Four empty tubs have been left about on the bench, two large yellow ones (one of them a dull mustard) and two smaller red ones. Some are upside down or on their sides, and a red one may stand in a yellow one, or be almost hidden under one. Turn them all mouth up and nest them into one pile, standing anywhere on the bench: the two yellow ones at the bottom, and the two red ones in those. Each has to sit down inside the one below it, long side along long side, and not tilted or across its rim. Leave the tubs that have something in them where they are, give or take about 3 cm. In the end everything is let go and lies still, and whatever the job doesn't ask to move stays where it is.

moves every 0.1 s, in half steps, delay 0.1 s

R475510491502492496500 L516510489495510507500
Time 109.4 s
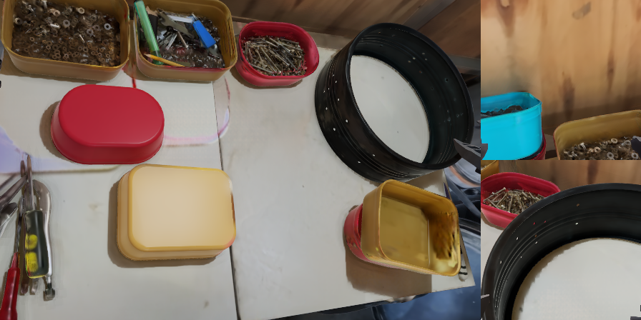C559 R666619326451558565579499561079e667607217 L462622327512529595599502487079e485645204

R451522483501484492500 L533520480491518511500
R416538467501474487500 L552534466486528518500
R392548458504466486500e493498457 L565542457481538522500
R379554453505460485492e493492456 L575550450481544524493
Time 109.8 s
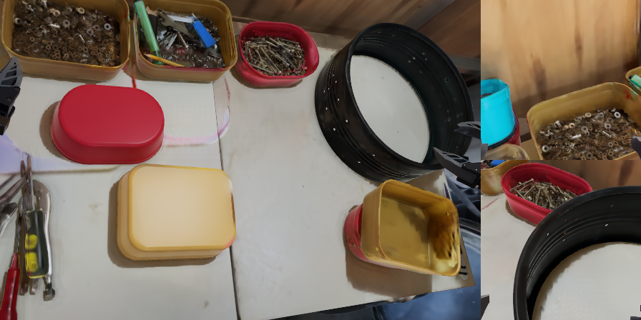C559 R653624322446560559569492572079e665609213 L471627321524538589595510470079e478642199

R377562448503460484492 L581554446482550525493
R371560450504460486491 L585558441483554523492
R370558449506458487495 L585558441483554523495
R370556449509458489493 L585558441485556520493
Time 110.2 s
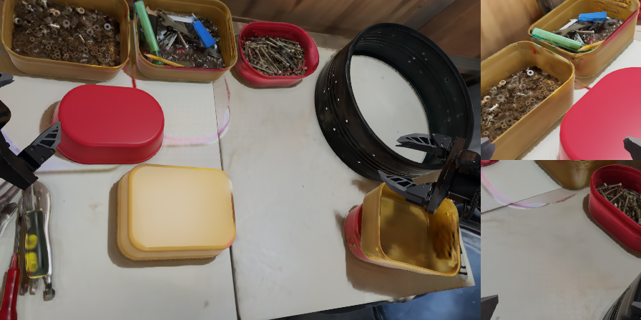C559 R631634313439564547548483586070e663609207 L486636312544552574578519440070e467634192

R371556450509458491495e506486496 L585556441486558516494
R370556447508456492493e513480510 L582558444487558514493
R371556445508456492495 L581554446491558511495
R379552448509460495494 L572548451492550508494
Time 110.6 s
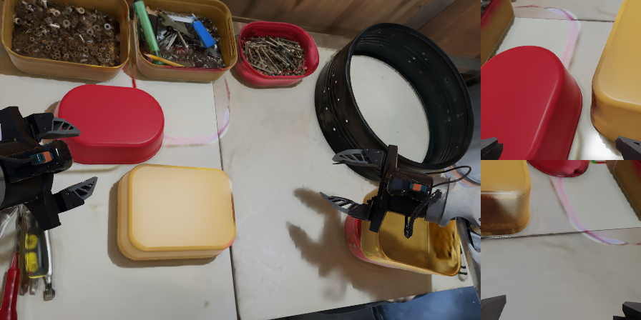C559 R601647302431566530514472595061e664607207 L506649298563565541538520410061e455626195

R385546453508460497500 L563544456494546504500e463472538
R413534464505470498500 L550532467497536503500e467472536
R438524472504478500500 L535528476497526503500
R469512486503488499500 L519512487500514500500
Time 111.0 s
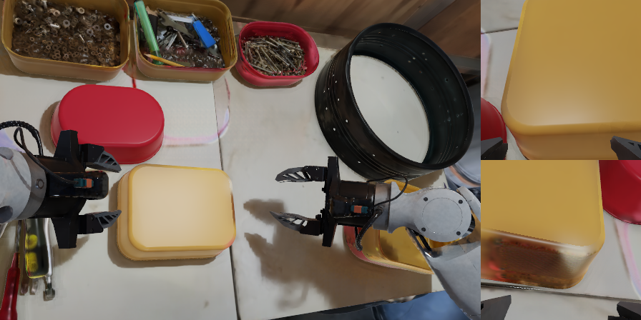C559 R581656294427567517491466594057e667605215 L518657289570569519509518402056e449622202

R491504496 L503504497
hold
hold
hold
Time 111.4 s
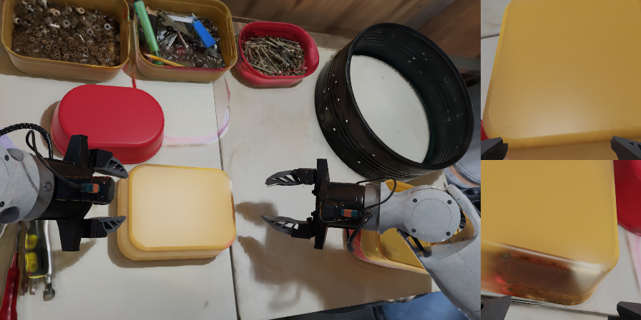C559 R579657293427567515487466593057e668605218 L519658288571568516505518402056e449622203

R484516491 L489518495
R469532482 L478534486
R467560481499500502500 L484564486
R473580488 L495584491497500501500e502502495
R484574491 L506576492e504506502
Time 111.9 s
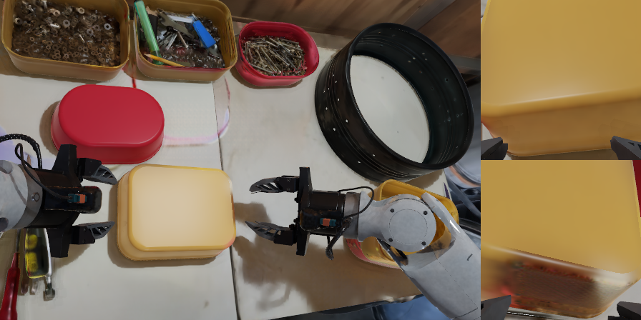C559 R574666291427567516488465593057e667607219 L516667287571569517505519402056e450622200

R489556495 L507560494
R496530500 L506528501
R497508501 L503508499
hold
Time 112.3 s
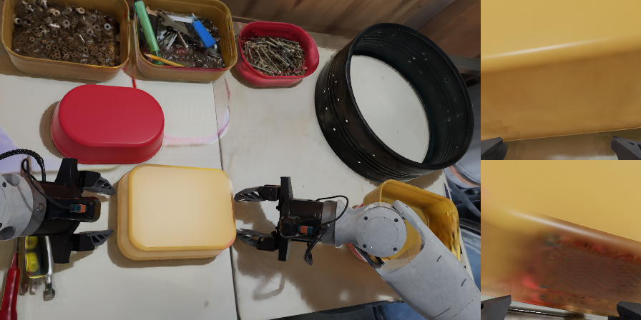C559 R572675290427567515488466593057e665611219 L517677286571569515504517402056e451623200

hold
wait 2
R494500499 L510500502
R485500500 L519500502
R481498498 L522496501
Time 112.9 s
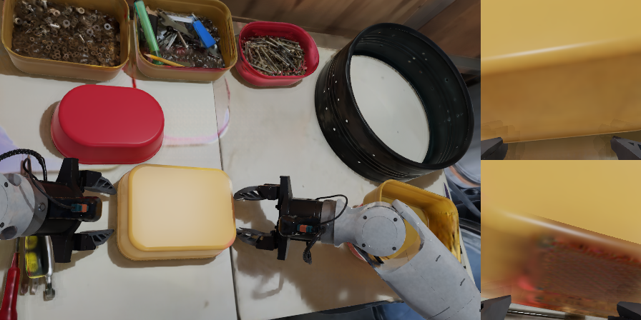C559 R572675290427567515488466593057e664612219 L518677286571569515504517402056e451623200

R479494497 L522492501
R482492496 L520490500
R483488495 L520488500
R484470493 L519470497
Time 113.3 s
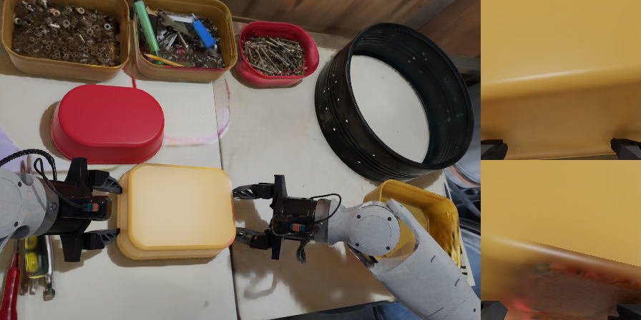C559 R569675291428567516489466593057e663613220 L520677287570570516505517402056e451624201

R484452491 L519452496
R483416490499496506500 L521414496
R481390489499494506500 L522388494502502495500
R480360496507492510500 L522358501510504493500
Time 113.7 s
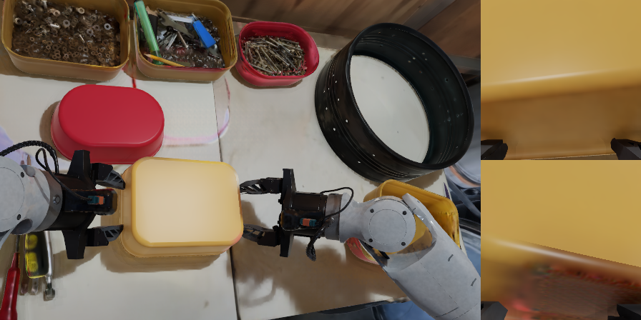C559 R569665291429568516489467594057e665611221 L521666287569571516506516401056e450622202

R480340496512492512500 L521340503514504493500
R481344504536488518500 L521340512540506494500
R480354511557482523500 L520352515562506494500e492482468
R483390510564480524500 L518386513567506497500e512500444
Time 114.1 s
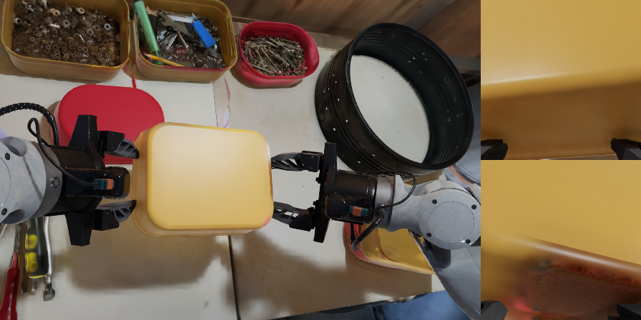C559 R568635296423559525488449585057e666609219 L520637292569565530507535407056e447619202

R482416512569480522500 L518412513572506499500
R483444514567480521500 L520438515572506499500
R483458519566478518500 L519452517572506501500
R484478526564476518500 L519468517569508502500
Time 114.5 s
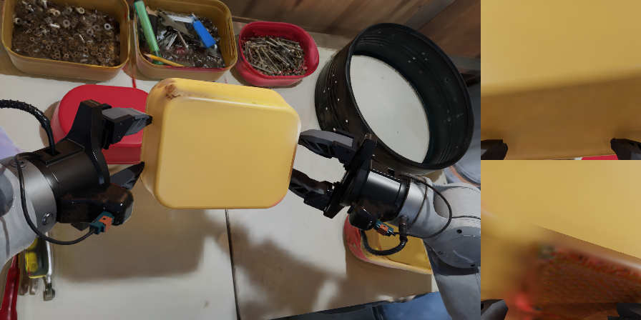C559 R567619303413530538489412545056e659617210 L519621299568543560505579439056e455623190

R484488532565476516500 L520480520569510502500
R484496530558478513500 L521494518558510502500
R485498528552480512500 L521500516550510500500
R485496524548482510500 L520502513547510503500
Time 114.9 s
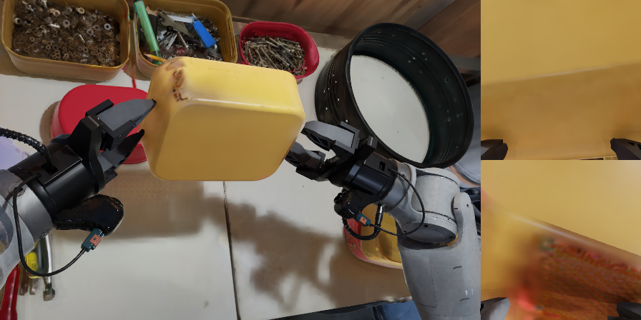C559 R567618310406506533493400499056e649629213 L519618306568514572498599483056e469631183

R486496522544484509500e530484555 L520502513542510503500
R486508518549480502500e532482567 L517502516546512505500
R485512520556476503500e510494577 L515504520551516507500e513524545
R484512521563476502500e514486592 L514504522554520511500e465508559
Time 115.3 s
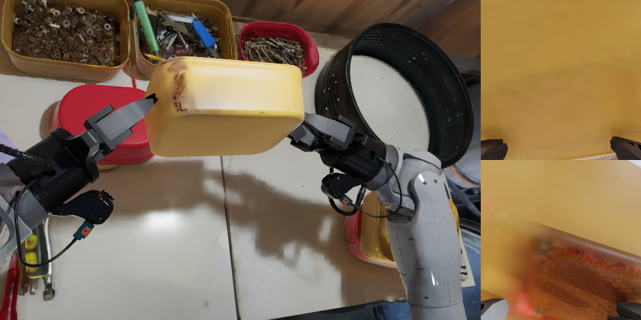C559 R567617316404494527498405470056e648631222 L519618310570495571493599514056e481639186

R485512524568476500500e518474602 L515510520555524518500
R487514520571476497500e511470603 L514512517559528526500
R487512518566478494500 L512510516561530531500e409468597
R487506510565484492500 L511510509559528535500e415460593
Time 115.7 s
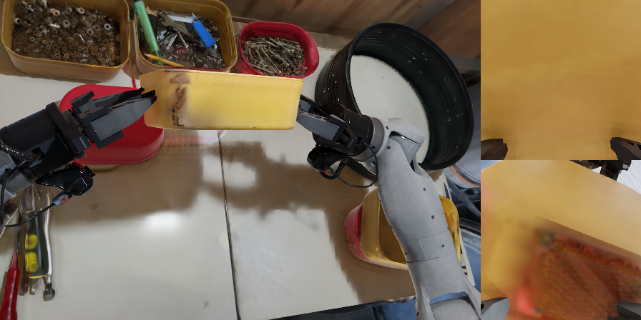C559 R566619322402484508506429430056e650627240 L518618314580477555486583555056e471639199

R487500501567488492500 L510514502556526540500
R484504482567490492500 L506512487556522542500
R481508470565492492500e514480513 L502510475555520544500
R479522449564494489500e531474490 L499526458553516548500
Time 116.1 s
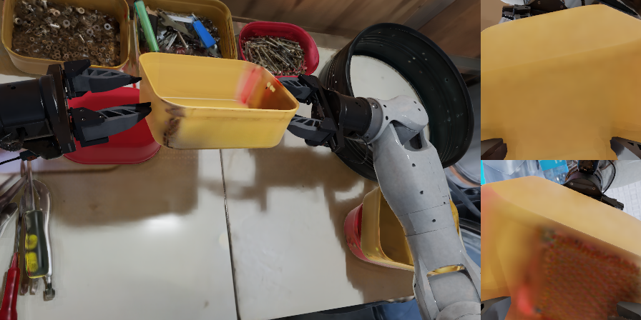C559 R565621322401492493509477403056e649625249 L517620314595486528480540590056e456630215

R476540435565496483500 L496536446555512548500e447446481
R473566414556500477500 L495558423546510553500e439430445
R471582402551506474500 L495584408539508561500
R470598386533506469500 L494598399522504560500
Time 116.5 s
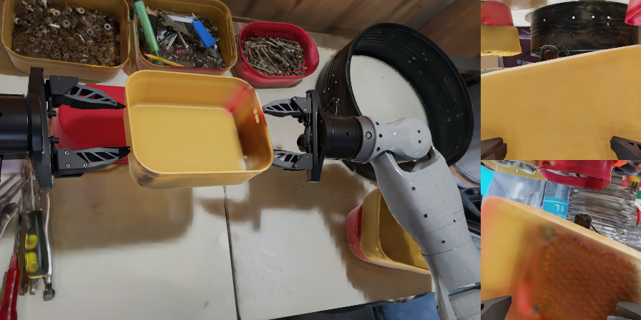C559 R561632310401512495507523403056e657619242 L514631302596517522479495598056e445617210

R471608378518510464500e553438425 L494604395506500560500
R473600388508510466500e544436445 L498598401496500553500e471402432
R476592395499508469500 L502588411490498546500e487430450
R480558426497508477500 L505560439493498536500
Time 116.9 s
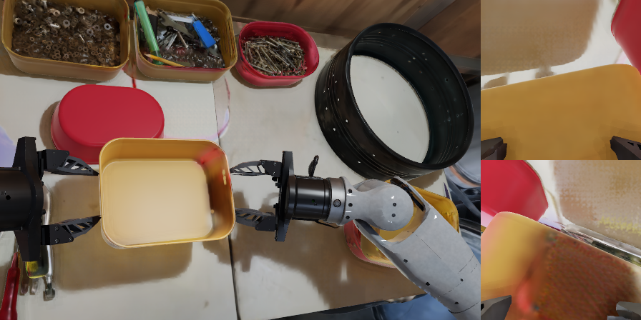C559 R557654292408539509506536407056e666609229 L509653285579556525483482597056e438600194

R483530449497504483500 L510530458495500526500
R486508472499500493500e509480509 L513506482500500511500
R489494484e508482512 L515494491
R491490490 L515492496e496492505
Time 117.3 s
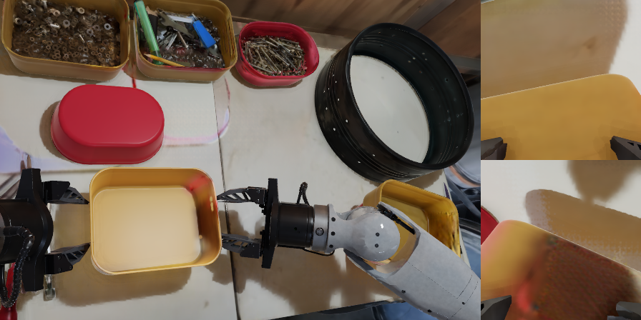C559 R556662285414550512507534406056e668605227 L508661278568569524484483597056e438596190

R489488491 L514492498e495492507
R489490491 L514492498
R489490491 L514490498
R490490489 L514490498
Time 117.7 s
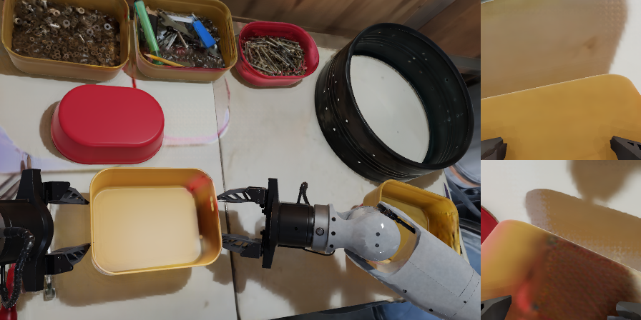C559 R556662285414550512507534406056e668605228 L508661278568569524484482597056e438595190

R490490489 L514490498
R490490489 L515490496
R490490489 L515492496
R490490489 L514492498
R490490489 L514490498
R489488491 L514490498
R490496489505498502500 L515504496507502494500
R492504488513498499500 L516516494512502492500
R490506483511498500500 L515520491510502491500
R489502484508496501500e508482517 L513514490510502493500e496486498
R489506486e506486522 L512514492505502493500e488476512
